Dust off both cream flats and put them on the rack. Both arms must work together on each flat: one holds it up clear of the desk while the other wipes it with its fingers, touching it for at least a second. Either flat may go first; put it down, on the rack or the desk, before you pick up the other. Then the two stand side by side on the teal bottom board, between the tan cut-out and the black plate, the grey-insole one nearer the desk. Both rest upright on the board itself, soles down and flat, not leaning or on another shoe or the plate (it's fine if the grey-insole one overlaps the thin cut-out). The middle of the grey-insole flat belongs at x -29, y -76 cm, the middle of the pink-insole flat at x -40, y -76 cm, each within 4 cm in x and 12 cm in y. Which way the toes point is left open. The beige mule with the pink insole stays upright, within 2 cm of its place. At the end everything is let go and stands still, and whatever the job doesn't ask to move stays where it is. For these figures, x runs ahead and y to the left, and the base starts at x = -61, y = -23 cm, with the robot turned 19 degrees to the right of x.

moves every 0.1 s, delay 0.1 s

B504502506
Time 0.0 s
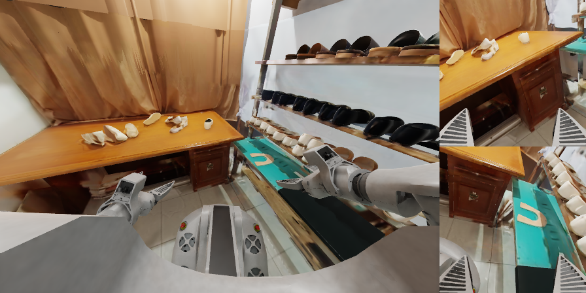C533 R575591337498566575588466532119e629553226 L438600337497539592596526492118e397541191 E500533

B509504509
B513507512
B517509514
B518510515
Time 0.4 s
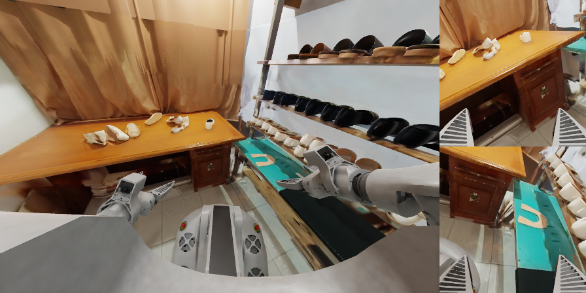C533 R575591337497566575588466533119e629553226 L437600337497539592596526492118e397541191 E500533

B519510515
B519510515
B519510515
B519510514
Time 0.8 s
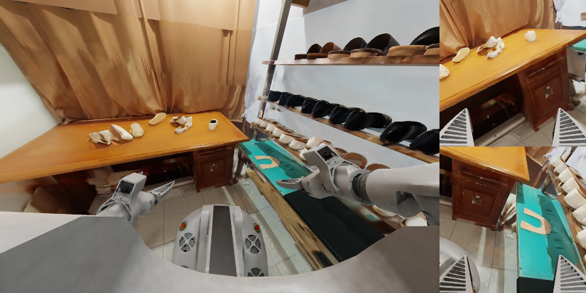C534 R575586336498566575589466531119e627549224 L437595338498539592596526491118e395536193 E500533

B519511514
B519511514
B519511515
B519510515
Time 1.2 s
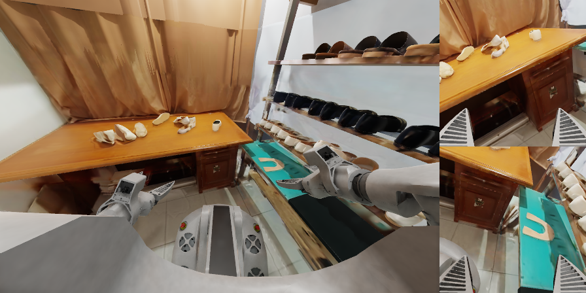C533 R575586337498566575588466532119e628549226 L437596337497539592596526492118e396537192 E500533

B520510515
B520510515
B520510515
B520510515
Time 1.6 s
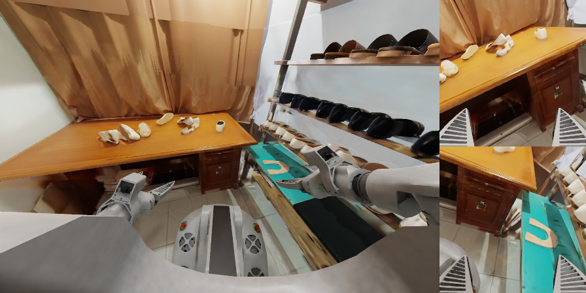C533 R577589337498566575589466532119e630552225 L439598338498539592596526491118e398539192 E500533

B519510515
B519510515
B519511514
B519511514
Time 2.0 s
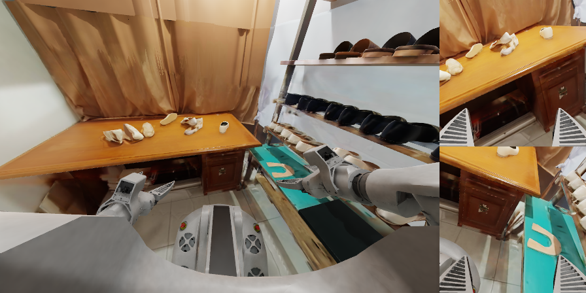C533 R576590336497566575588466532119e630553225 L439599336497539592596526492118e398540190 E500533

B519511514
B520510515
B520510515
B520510515
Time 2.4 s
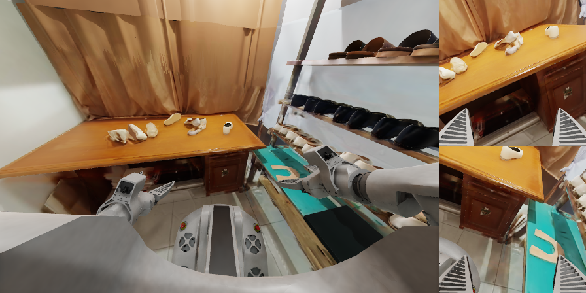C533 R575590337497566575588466532119e629553226 L438599337497539592596526492118e397540191 E500533

B519510515
B519510515
B519510515
B519510514
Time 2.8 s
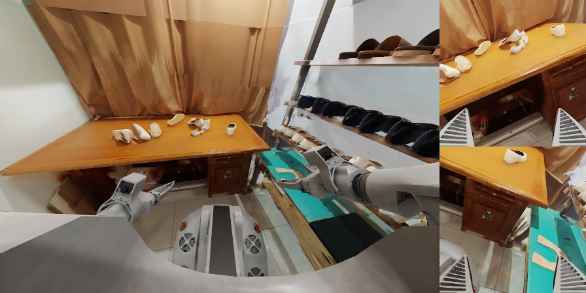C533 R573594337498566575589466532119e627557225 L436603337498539592596526491118e394544192 E500533

B519510514
B520510514
B520510515
B520510515
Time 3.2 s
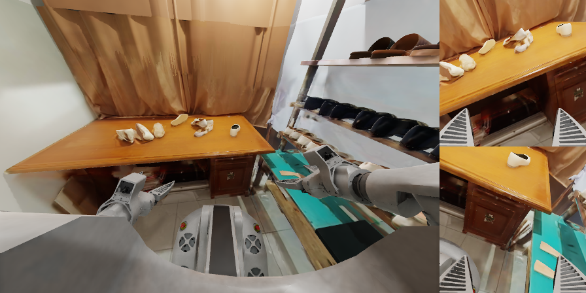C533 R572585339498566575588466532119e626548228 L435594339497539592596526491118e394536194 E500533

B520510515
B519510515
B519510515
B519510515
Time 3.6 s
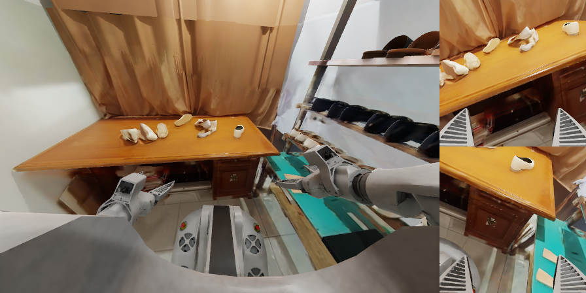C533 R574590338497566575588466533119e628552226 L437599337497539592596526492118e396540191 E500533

B519510515
B520510514
B520510514
B520510514
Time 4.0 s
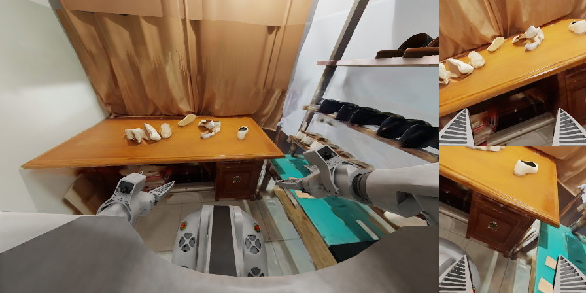C533 R576590338497566575588466532119e630553227 L438599338497539592596526492118e397540192 E500533

B520510515
B519510515
B519510515
B519510515
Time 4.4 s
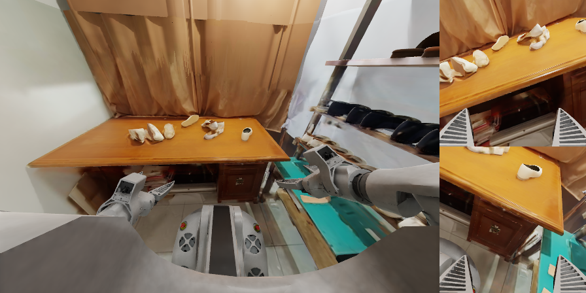C534 R576593335498566575589466532119e628556223 L438602337498539592596526491118e396543191 E500533

B519510515
B520510515
B520510515
B520510514
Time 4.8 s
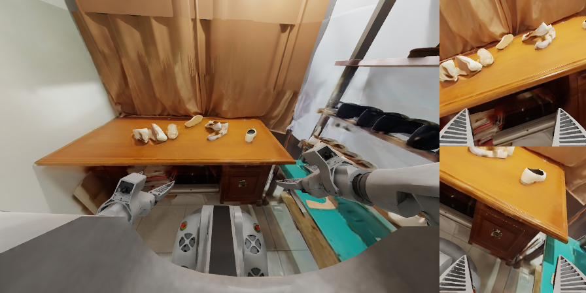C534 R574591337498566575589466532119e627554225 L437601338498539592596526491118e395542193 E500533

B520510514
B519510514
B519510515
B519510515
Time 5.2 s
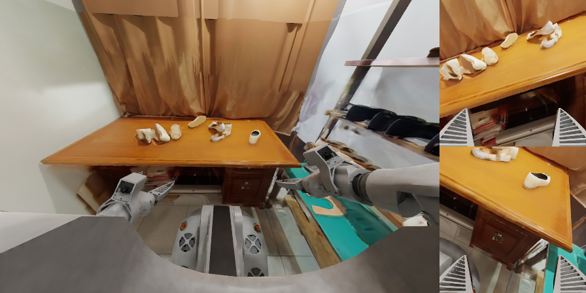C533 R574587342498566575589466532119e627550230 L436597343498539592596526491118e395538197 E500533

B519510515
B520510515
B520510515
B520510515
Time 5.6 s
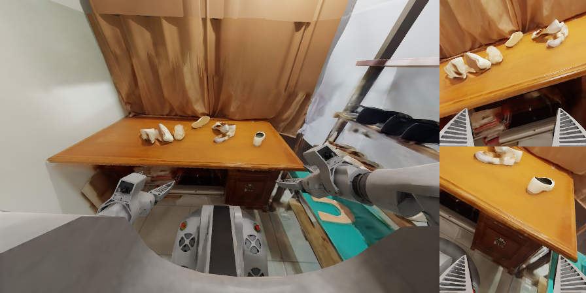C533 R578592340497566575588466533119e633555229 L440601338497539592596526492118e401542193 E500533

B520510515
B520510514
B520510514
B519510514
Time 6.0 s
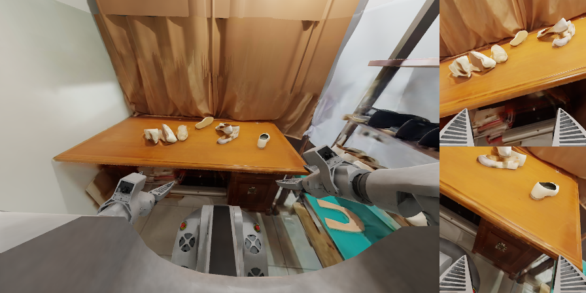C533 R574589336498566575588466532119e628552224 L437598336497539592596526492118e396540190 E500533

B519510515
B519510515
B519509515
B520509515
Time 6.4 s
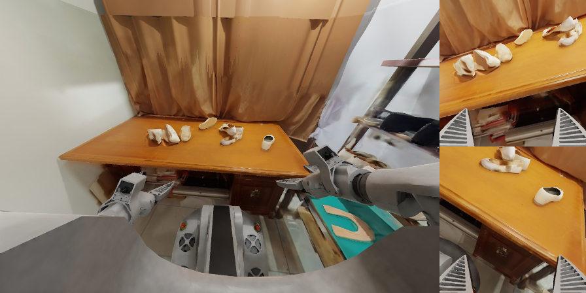C533 R576588338497566575588466532119e630551227 L438598338497539592596526492118e398539193 E500533

B520509515
B520510515
B520510514
B520510514
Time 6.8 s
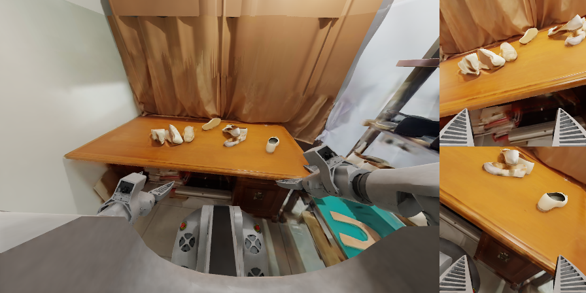C533 R575589337498566575588466532119e629552226 L438598337498539592596526491118e396540192 E500533

B520510515
B519510515
B519510515
B519510515
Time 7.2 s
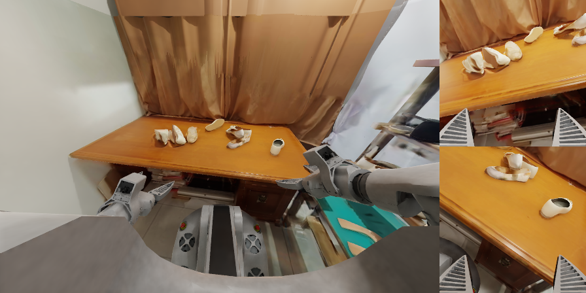C532 R574590337498566575588466532119e628552226 L436599337497539592596526492118e396540192 E500533

B520509515
B520509514
B520509514
B520509515
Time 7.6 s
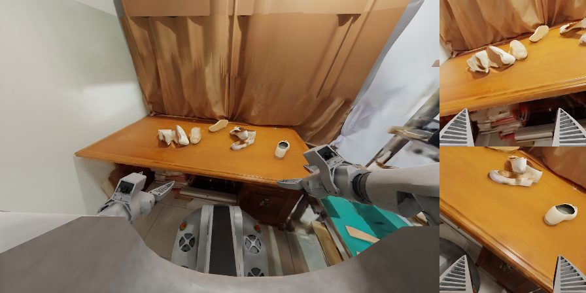C534 R574589338497566575588466533119e629551227 L436598337497539592596526492118e397539191 E500533

B520510515
B519510515
B519510515
B519510514
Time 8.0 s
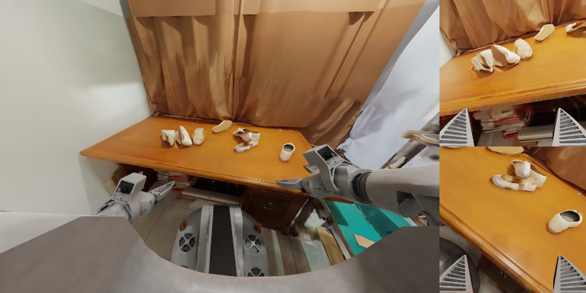C533 R576587334498566575589466532119e629549223 L439596335498539592596526491118e397537190 E500533

B520509515
B520509515
B520509515
B520509515
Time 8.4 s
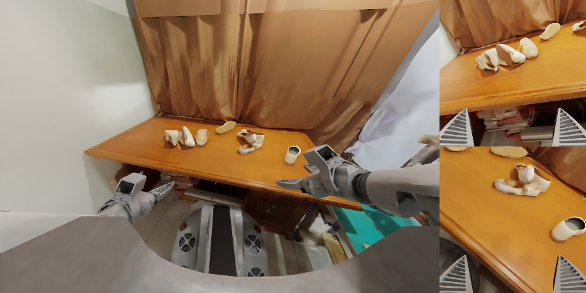C533 R577590338498566575588466532119e631553226 L440599338497539592596526492118e399540192 E500533

B520510515
B519510515
B519510515
B519509514
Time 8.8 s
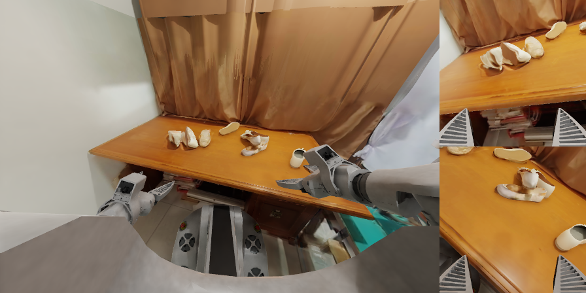C533 R579593337497566575588466533119e633556226 L441602337497539592596526492118e401544191 E500533

B520509514
B520509514
B520509515
B520509515
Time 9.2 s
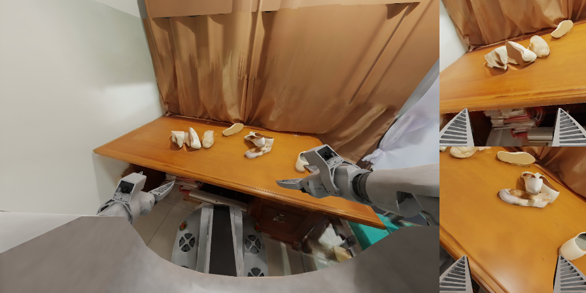C534 R577589335498566575589466532119e631552223 L440598336498539592596526491118e399539190 E500533

B520509515
B520510515
B520510515
B519510515
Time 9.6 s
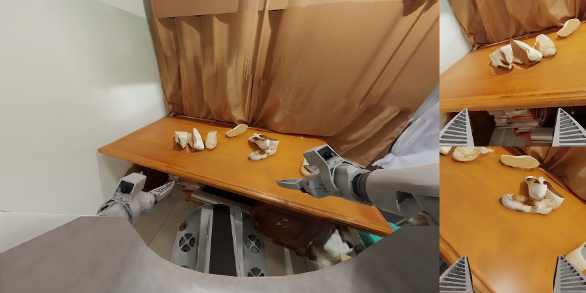C533 R575589338497566575588466534119e630551227 L437598336496539592596526493118e398539190 E500533

B519509515
B519509514
B519509514
B520509514
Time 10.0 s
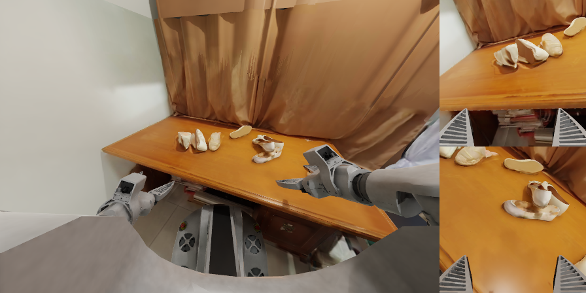C533 R573590335498566575589466532119e627553223 L436599335498539592596526491118e395540190 E500533

B520509515
B520509515
B520509515
B520509515
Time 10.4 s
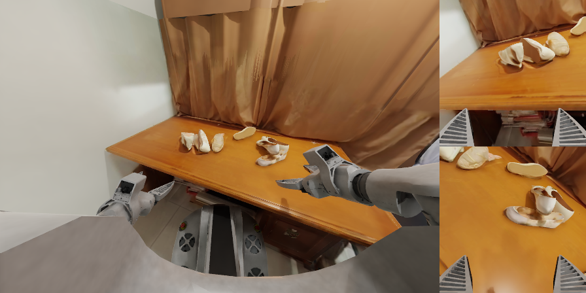C533 R573589337498566575589466532119e626552225 L436598338498539592596526491118e394540193 E500533

B520509514
B515507510
B511505506
B506503503
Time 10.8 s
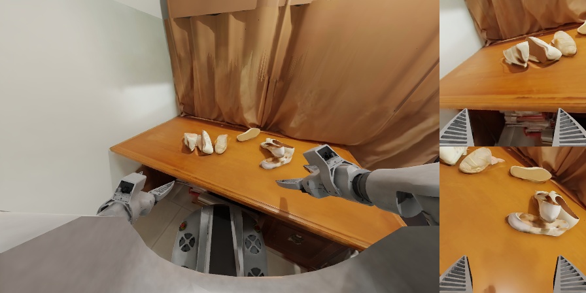C533 R577591335498566575589466532119e630554223 L440600336498539592596526491118e398541191 E500533

hold
hold
hold
hold
R507500510500500501460
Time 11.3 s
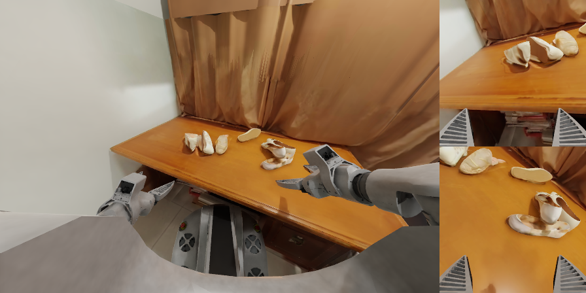C533 R577591335498566575589466532119e630554223 L440600336498539592596526491118e398541191 E500533

R514499521500501503460
R524498535499502505460e504494509
R529497544499502506470e506489514
R533497549499502507479
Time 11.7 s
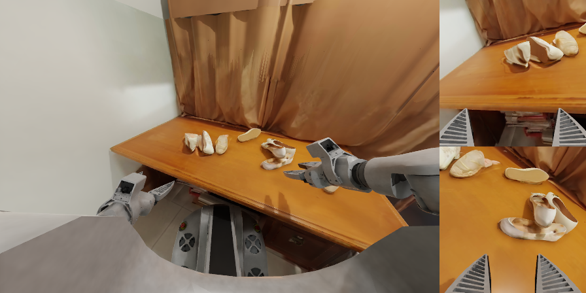C533 R582590343496566575590470531066e631554225 L440600336498539592596526491118e398541191 E500533

R533497550499501507500
R533495552499502507500
R533495552499502507500
R534494553500502507500
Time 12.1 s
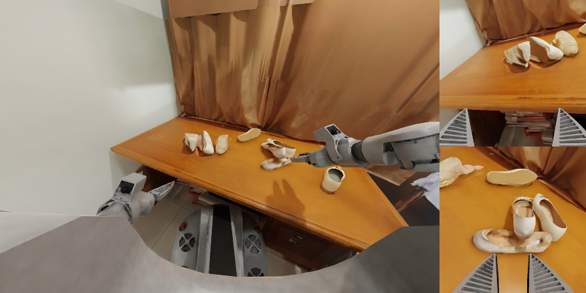C533 R598589364491567574594481529043e633549235 L440600336498539592596526491118e398541191 E500533

R534495552500501507500
R534497552499501507500
R534498553499502506500
R534500553500502505500
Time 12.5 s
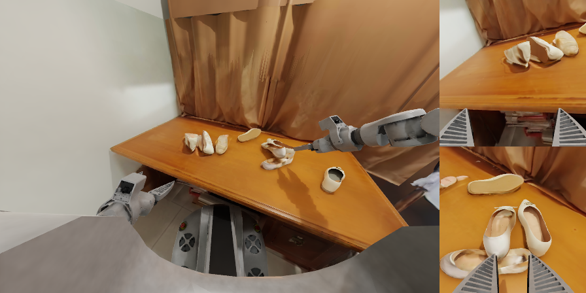C533 R612589384485567573596492527043e635542246 L440600336498539592596526491118e398541191 E500533

R534503553500501505500
R536490560503501506500e494517553
R541482571505502506500e486528566
R536483568504502506500e482530567
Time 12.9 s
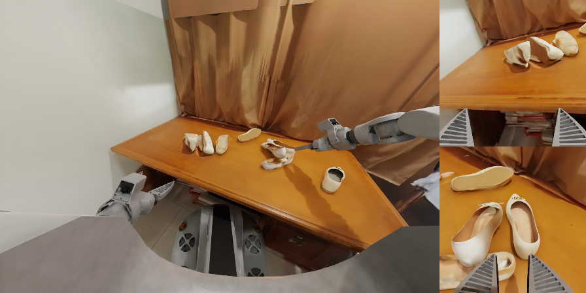C533 R621597394483569571597497526043e634542256 L440600336498539592596526491118e398541191 E500533

R525485564504500506500e479526567
R509482553503499505500e482516555
R497479539503498504500e487506539
R495475523504499502500
